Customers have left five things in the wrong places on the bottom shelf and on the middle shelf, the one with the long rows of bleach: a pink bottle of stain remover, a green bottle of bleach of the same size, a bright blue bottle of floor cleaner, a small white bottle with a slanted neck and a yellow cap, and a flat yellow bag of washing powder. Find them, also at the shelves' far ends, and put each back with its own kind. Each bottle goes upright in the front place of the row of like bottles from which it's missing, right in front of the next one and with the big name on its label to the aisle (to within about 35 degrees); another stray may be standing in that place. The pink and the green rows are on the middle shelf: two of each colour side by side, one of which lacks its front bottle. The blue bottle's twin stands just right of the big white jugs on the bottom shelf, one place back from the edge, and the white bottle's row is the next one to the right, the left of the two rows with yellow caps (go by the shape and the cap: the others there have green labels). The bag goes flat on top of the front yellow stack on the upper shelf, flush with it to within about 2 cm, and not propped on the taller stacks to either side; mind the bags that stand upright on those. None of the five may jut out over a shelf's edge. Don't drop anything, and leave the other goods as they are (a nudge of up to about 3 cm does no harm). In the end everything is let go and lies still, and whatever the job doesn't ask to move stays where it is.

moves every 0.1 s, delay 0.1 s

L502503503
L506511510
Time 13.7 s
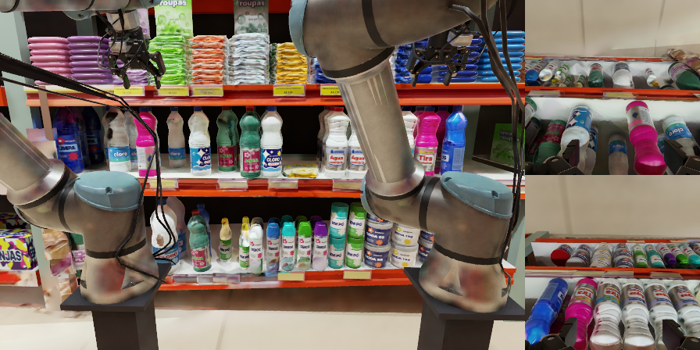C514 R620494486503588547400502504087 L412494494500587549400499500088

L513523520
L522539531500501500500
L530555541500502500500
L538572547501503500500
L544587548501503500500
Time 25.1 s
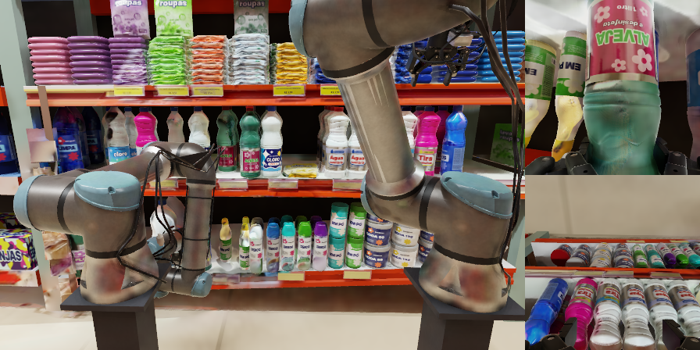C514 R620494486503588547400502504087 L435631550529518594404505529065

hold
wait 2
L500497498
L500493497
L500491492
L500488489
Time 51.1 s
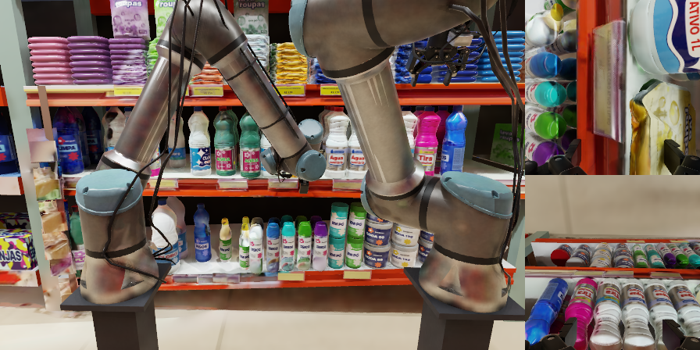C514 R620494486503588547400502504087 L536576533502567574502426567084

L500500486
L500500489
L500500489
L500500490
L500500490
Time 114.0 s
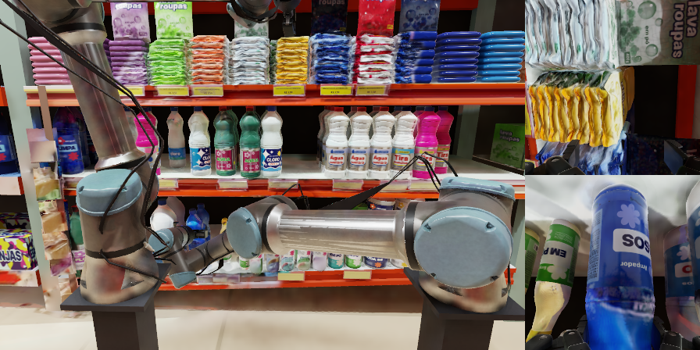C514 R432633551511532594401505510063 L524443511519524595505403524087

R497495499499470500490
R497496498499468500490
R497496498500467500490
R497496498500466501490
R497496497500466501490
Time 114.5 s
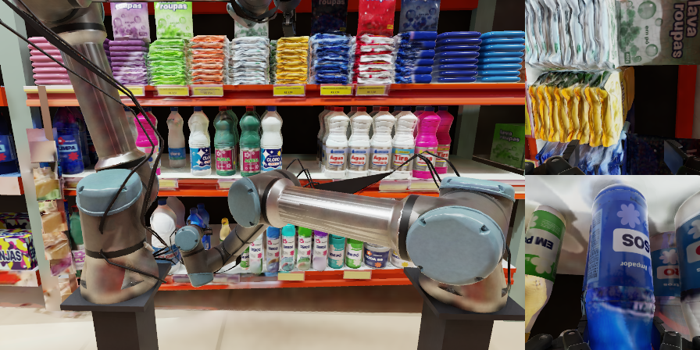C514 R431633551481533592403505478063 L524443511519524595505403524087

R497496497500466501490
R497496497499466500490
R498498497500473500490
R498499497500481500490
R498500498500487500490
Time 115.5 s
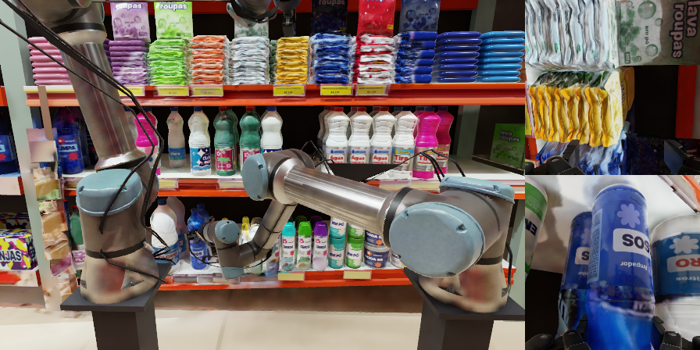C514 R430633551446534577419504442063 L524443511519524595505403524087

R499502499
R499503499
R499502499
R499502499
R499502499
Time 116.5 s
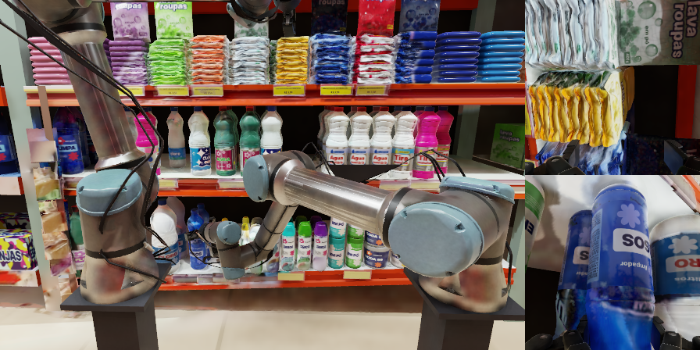C514 R430633551445533576420504440065 L524443511519524595505403524087

R500500499500500499512
hold
R502500496
R504500494
R507499490
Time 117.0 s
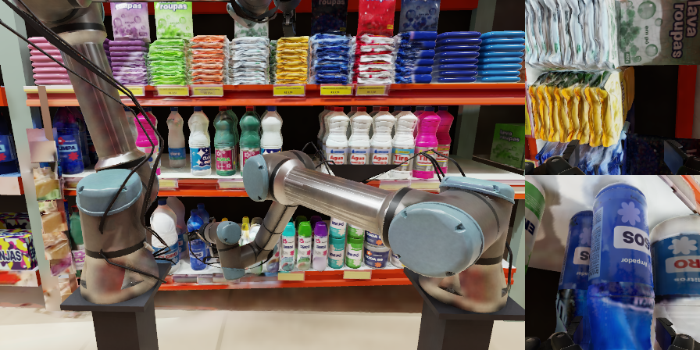C514 R430633550445534576420504440077 L524443511519524595505403524087

R510499487
R512499484
R513499483
R513499482
R514499481
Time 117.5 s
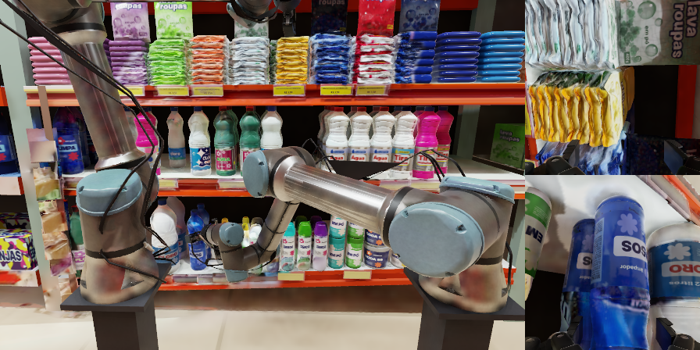C514 R434633545445534576420505440077 L524443511519524595505403524087

R514499481
R514499481
R514499481
R513499481
R513499481
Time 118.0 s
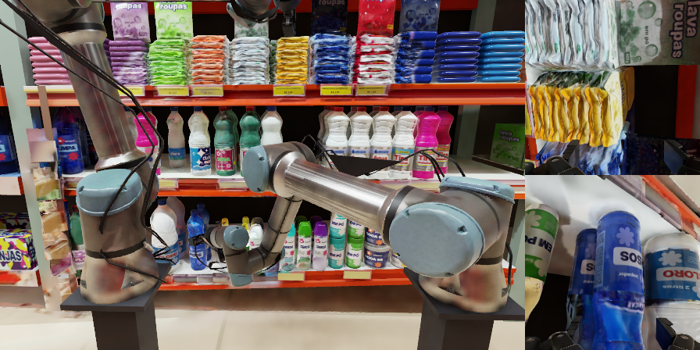C514 R438633540445534576420505440077 L524443511519524595505403524087

R513499481
R514499481
R514499481
R514499482
R513499483
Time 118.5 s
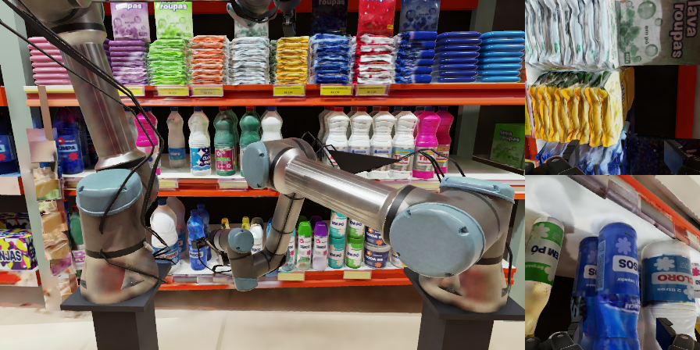C514 R442633534445534576420505440077 L524443511519524595505403524087

R510499486
R509499487500501501505
R509499488500501501505
R509499488500500501505
R507499491500500501505
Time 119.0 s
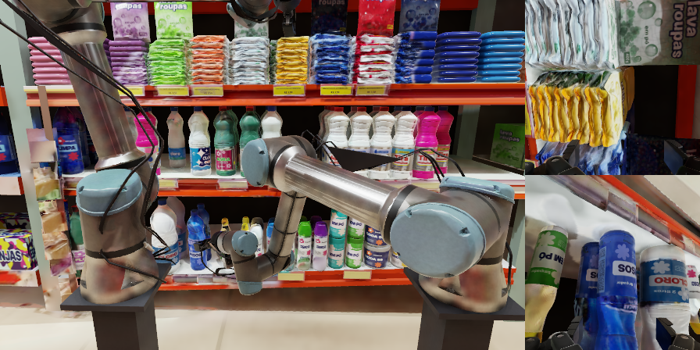C514 R445633530445534577420504441082 L524443511519524595505403524087

R506498492
R505497493
R505496493
R505496493
R504496494
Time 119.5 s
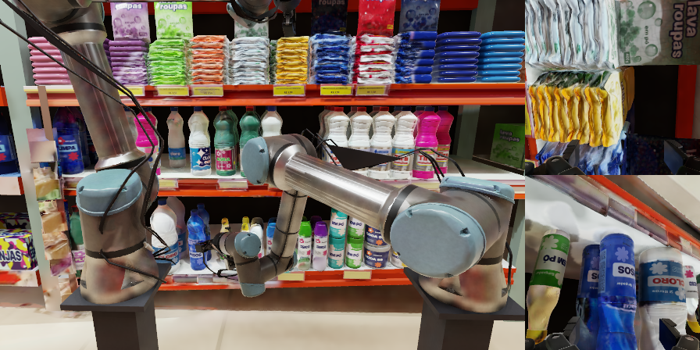C514 R447633527445534576420504441082 L524443511519524595505403524087

R506494492
R507491490
R508490489500500500505
R508490489500500500505
R506492492500500500505
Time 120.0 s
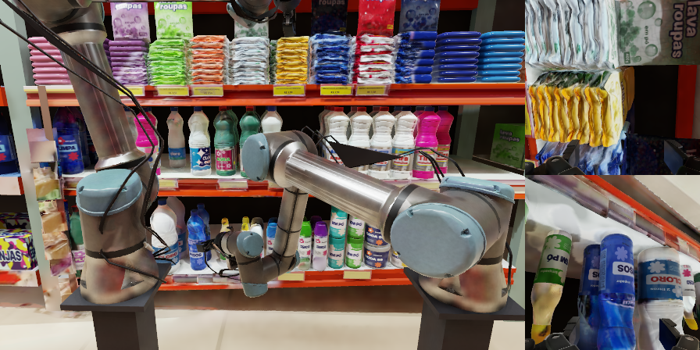C514 R449631524445534576420504441082 L524443511519524595505403524087

R504494495500500500505
R502496497
R501498499
hold
hold
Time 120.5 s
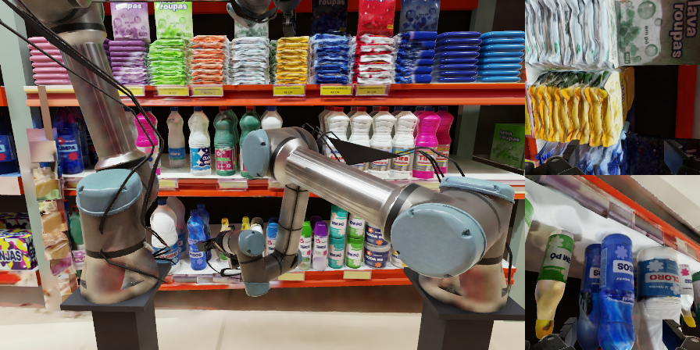C514 R450630523445534576420504441087 L524443511519524595505403524087

hold
R493490497499501500500
R477467488498503500500
R458437474497506500500
R445410457497509499500
R443396446497510499500
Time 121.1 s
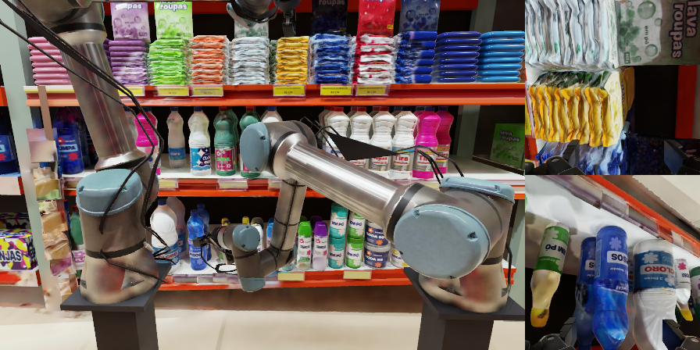C514 R444620519448535578418503443087 L524443511519524595505403524087

R456417454498508499500
R468432459498507499500
R481457473499504500500
R489475483
R495487491
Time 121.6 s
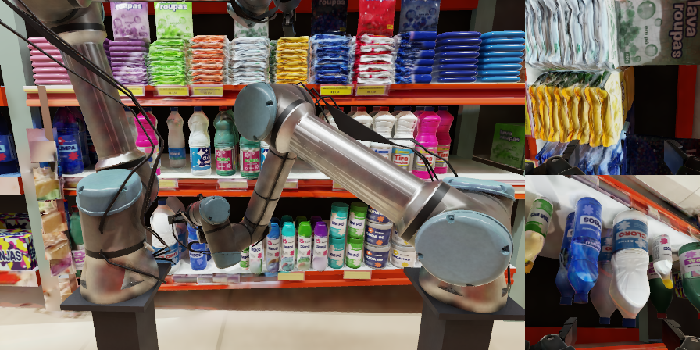C514 R433598507454537581414503449087 L524443511519524595505403524087

R497494496
R499498498
hold
hold
hold
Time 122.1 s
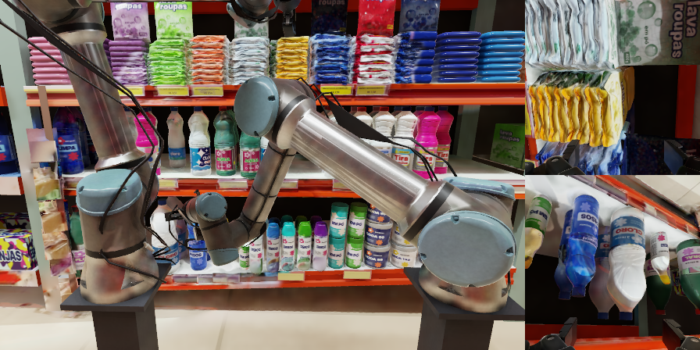C514 R432596506454537581414503450087 L524443511519524595505403524087

R495495503
R482479513500498500500
R465454526500497501500
R447424540500494501500
R435394551501493502500
R447410542501494502500
R446392544501493502500
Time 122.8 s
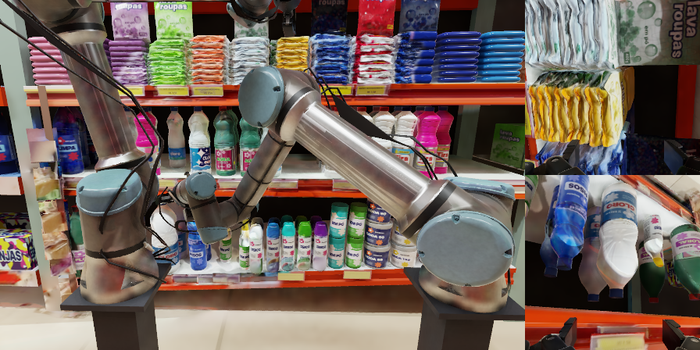C514 R418578515450537578416502445087 L524443511519524595505403524087

R450379542501493502500
R462401533501494501500
R466393531501494502500
R473400525501495502500
R479414520501496501500
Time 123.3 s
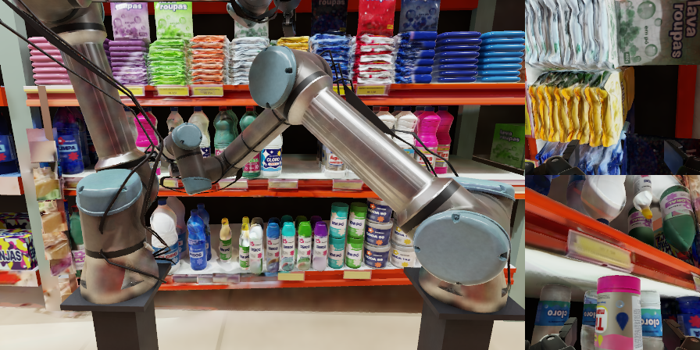C514 R405547526444535575420501440087 L524443511519524595505403524087

R486438514500497501500
R492461509
R497479506
R499489504
R500494503
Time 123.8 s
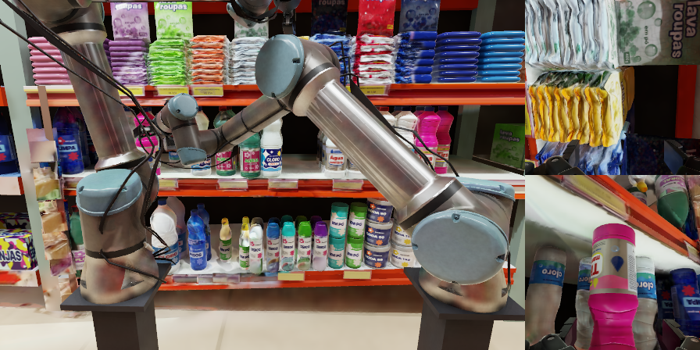C514 R402532529442535574421500438087 L524443511519524595505403524087

R501497502
hold
hold
hold
hold
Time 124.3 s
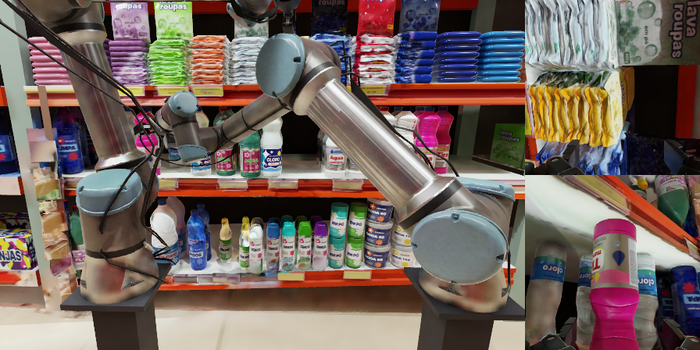C514 R402531529442535574422500438087 L524443511519524595505403524087

hold
R500502500
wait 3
R498501503
R496502506500499500500
R494502512500498500495
R492502516500497500495
R490502519500497500493
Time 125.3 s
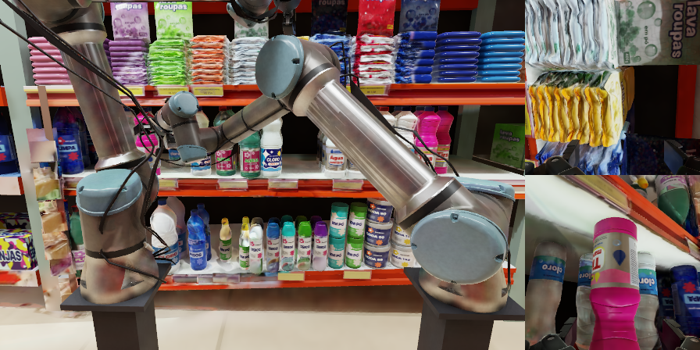C514 R401531531441534573422500437087 L524443511519524595505403524087

R489502520
R488502520
R487502519
R489501516
R490501514
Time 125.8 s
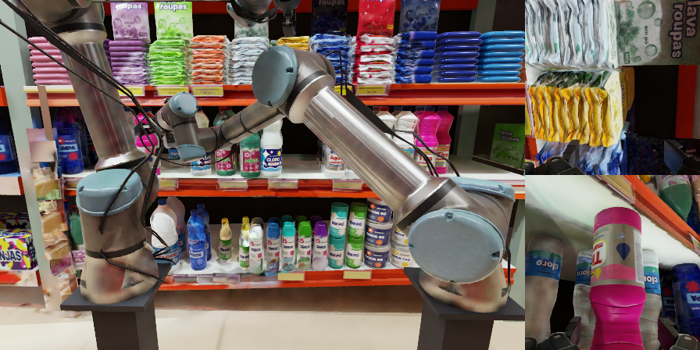C514 R397531536440534572423500436080 L524443511519524595505403524087

R490501513
R490501513
R490501512
R491501511
R492501510
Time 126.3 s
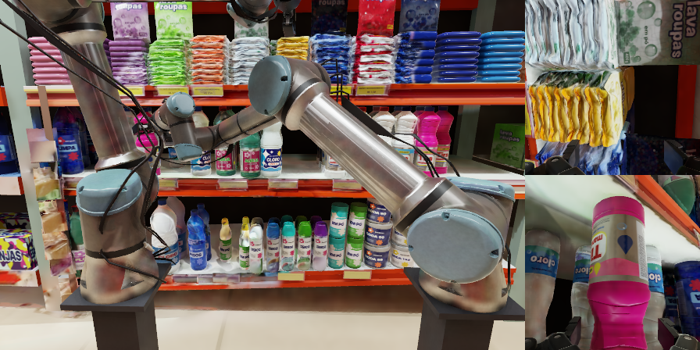C514 R395531540440534572423500436080 L524443511519524595505403524087

R492501510
R494501508
R494501507
R495501507
R495501506
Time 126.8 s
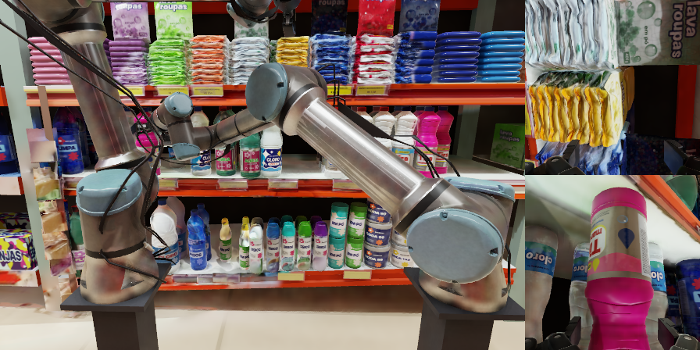C514 R393531542440534572423500436080 L524443511519524595505403524087

R495501506
R496501506
R496501505
R497501505
R497502504
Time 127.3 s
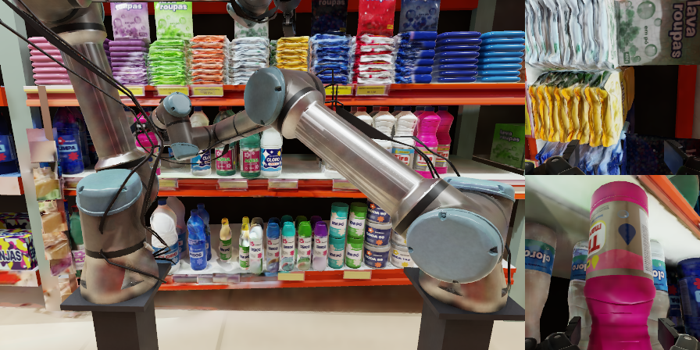C514 R391531544440534572423500436080 L524443511519524595505403524087

R497502503
R497502503
R497501503
R497501504
R497501504
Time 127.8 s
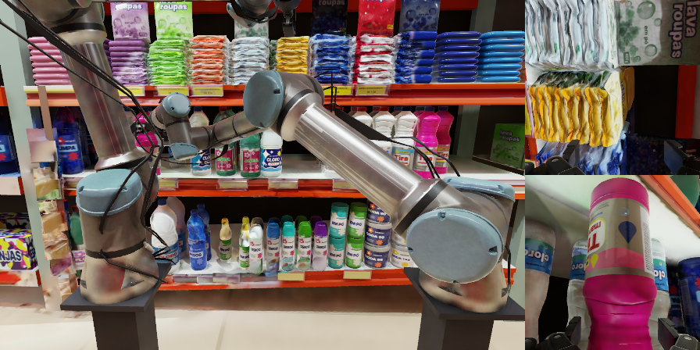C514 R390531545440534572423500436080 L524443511519524595505403524087

R497501504
R497501504
R497501504
R498501503
R499501502
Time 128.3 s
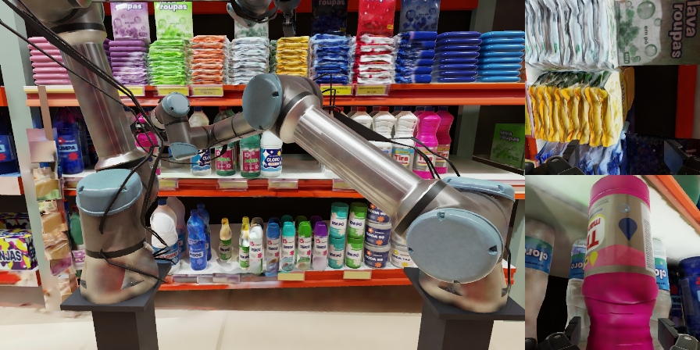C514 R390531546440534572423500436080 L524443511519524595505403524087

R499501502
hold
hold
R500501500500499500460
R500501499500499500460
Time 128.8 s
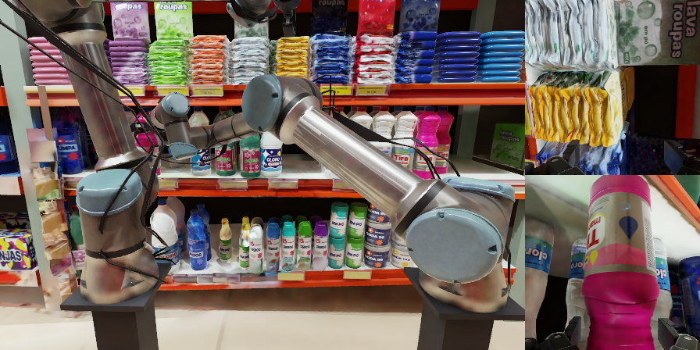C514 R389531546440534572423500436080 L524443511519524595505403524087

R501500499500499500460
hold
R501499499500500500460
R501499500500500500460
R501499500500500500460
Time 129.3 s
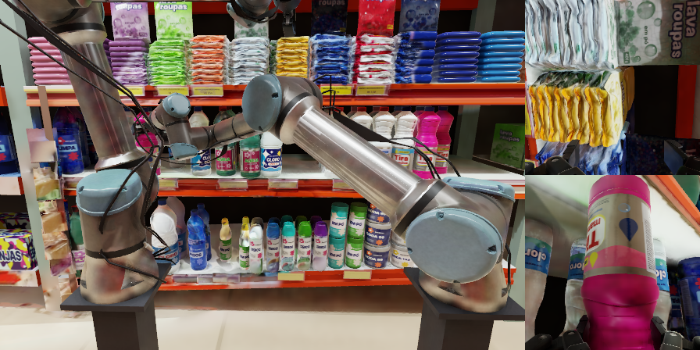C514 R389532546439534571424500435064 L524443511519524595505403524087

R501499500500500500460
R501497500
R501496500
R500496496
R500496493
R500496488
R500496485
R499496482
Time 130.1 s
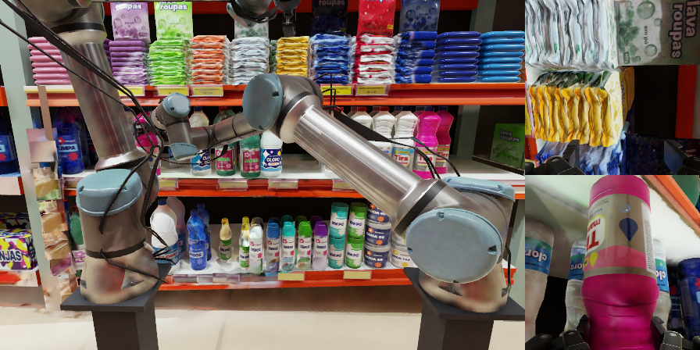C514 R390532545439535571424500435064 L524443511519524595505403524087

R498496480
R498496480
R498496479
R498496479
R499496479
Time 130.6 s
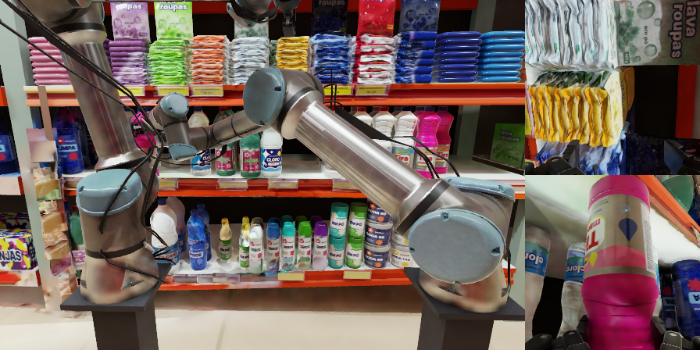C514 R390532540439535571424500435063 L524443511519524595505403524087

R499496479
R499496479
R498496479
R498496479
R498496479
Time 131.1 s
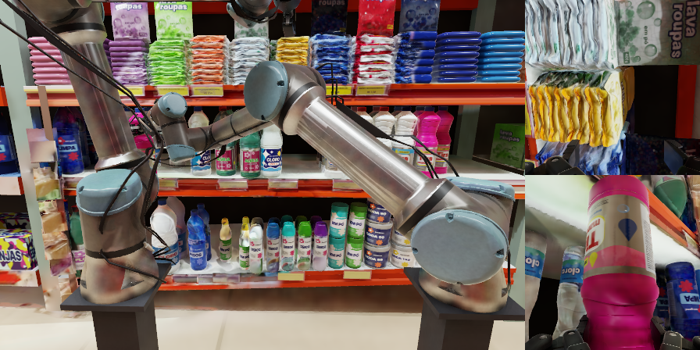C514 R390532535439535571424500435063 L524443511519524595505403524087

R498495478
R499494477
R499493476
R499492475
R499490474
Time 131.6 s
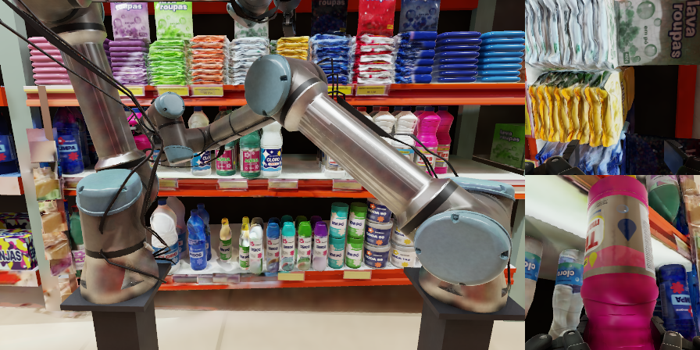C514 R389532528439535571424500435063 L524443511519524595505403524087

R499489475
R500488476
R500488480501499501490
R502487482501497501490
R503488483501496501490
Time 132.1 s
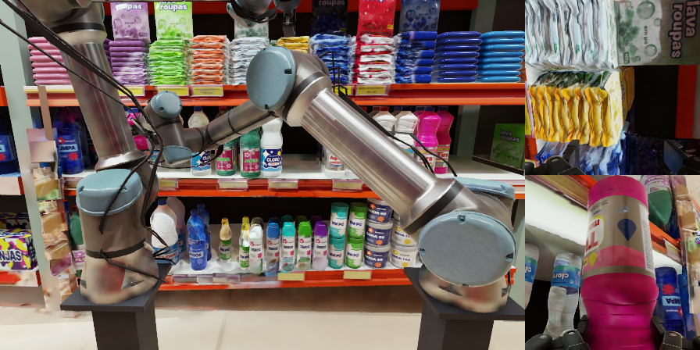C514 R389531522439536571424500435063 L524443511519524595505403524087

R504489484501495501490
R503489487501496501490
R504490489501495501490
R505490490501495501490
R506490491501494502490
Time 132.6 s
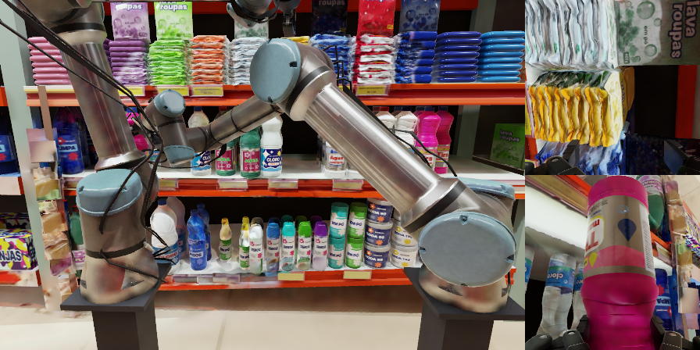C514 R390531518436536568428501431063 L524443511519524595505403524087

R507490491501494502490
R506490492501495502490
R506490493501495501490
R506490494501495501490
R505491494501495501490
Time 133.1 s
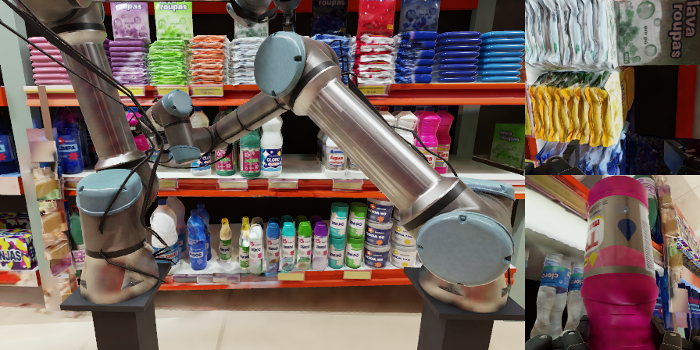C514 R392531516432536564432500427063 L524443511519524595505403524087

R505491495501496501490
R505491495501496501490
R504491496501497501490
R504491496501497502490
R504491496501497502490
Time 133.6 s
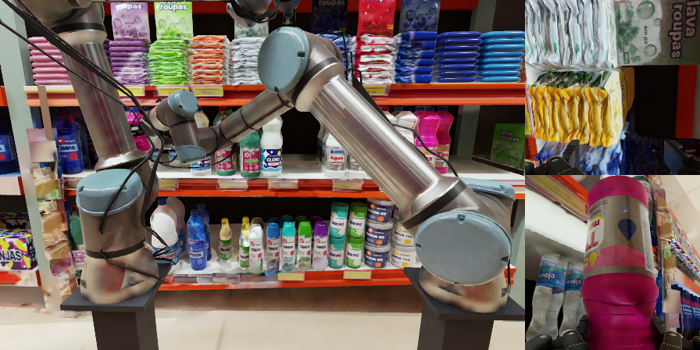C514 R393531515429536561435500424063 L524443511519524595505403524087

R503491496501497502490
R503490496501497501490
R503490496501497501490
R503490496
R504491496
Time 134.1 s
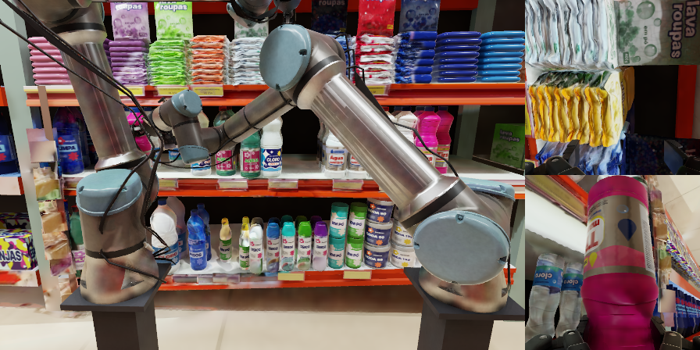C514 R394531513427535558438500422063 L524443511519524595505403524087

R504491497501498501490
R504491497501497501490
R503491497501497501490
R503491497
R502491498
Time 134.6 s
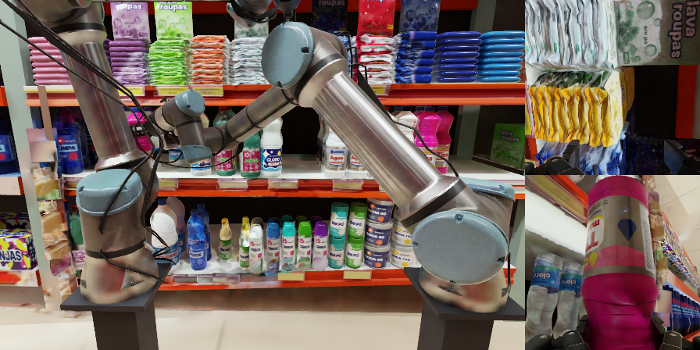C514 R395531513426536557440500420063 L524443511519524595505403524087

R501491498
R501491499
R501491499
R501491499
R501493500
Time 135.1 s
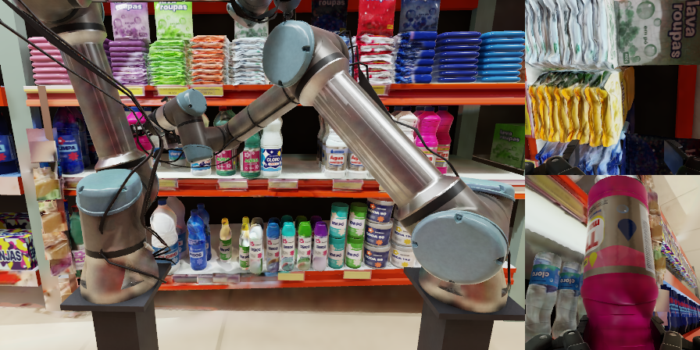C514 R395530512425535556440500420063 L524443511519524595505403524087

R500496500
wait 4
R503500501
R512494504500501500490
R527487508500502500490
R546477512499504499490
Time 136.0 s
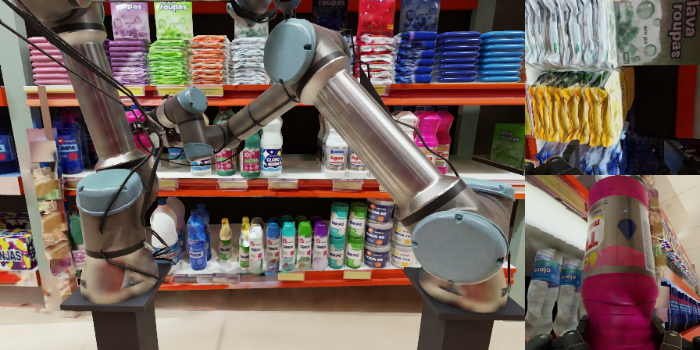C514 R397528513425534557440500420063 L524443511519524595505403524087

R566467514499506499490
R586460515499507498490
R605456512499508498490
R621455507498510498490
R598467503499508498490
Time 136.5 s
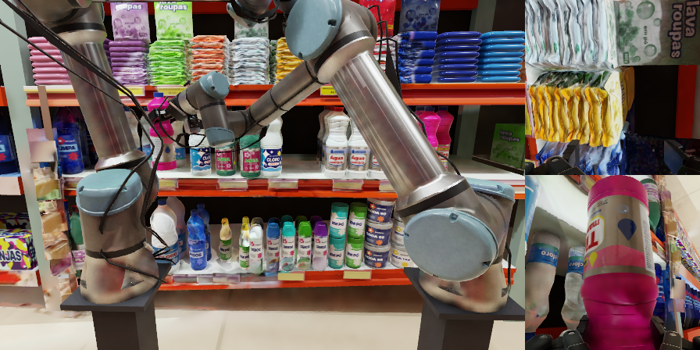C514 R420516518430535562434501425063 L524443511519524595505403524087

R607469496498508498490
R617474487498509498490
R634477477498511498490
R609484478498509498490
R615491468498510498490
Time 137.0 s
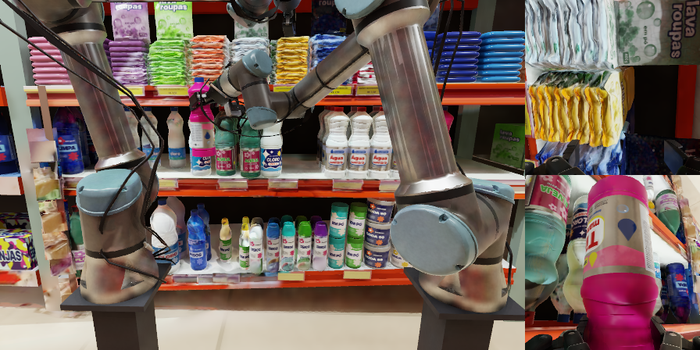C514 R456506515437538568427501432063 L524443511519524595505403524087

R619499458498510498490
R594503464498508498490
R602511454498509498490
R604520445497509498490
R610530435497511498490
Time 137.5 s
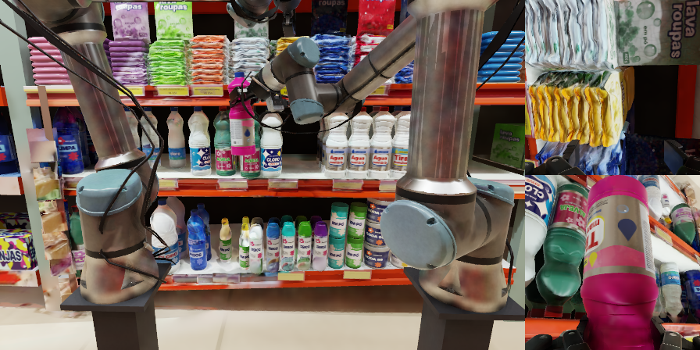C514 R487505504444540573421501439063 L524443511519524595505403524087

R586528447498508498490
R582536442498509499490
R577543441498509499490
R575550437497509499490
R570554436497509499490
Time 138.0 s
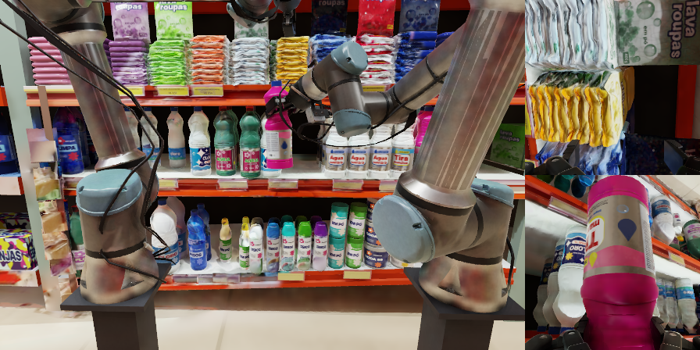C514 R515515487452542577415501447063 L524443511519524595505403524087

R561556440497509499490
R550554447498508499490
R539547458498506499490
R527536469499504499490
R517524481
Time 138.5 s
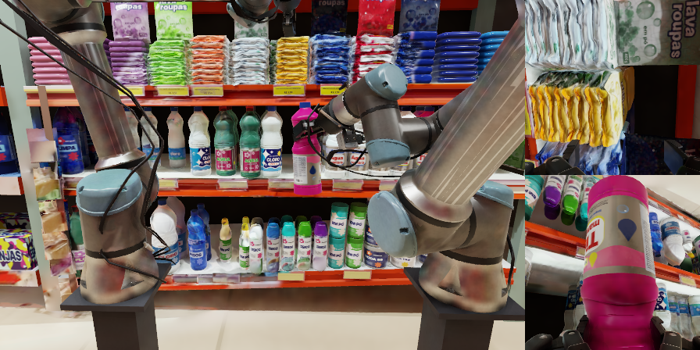C514 R531529471459544580411501454063 L524443511519524595505403524087

R509515489
R504509494
R502505497
R501504498
R500503499
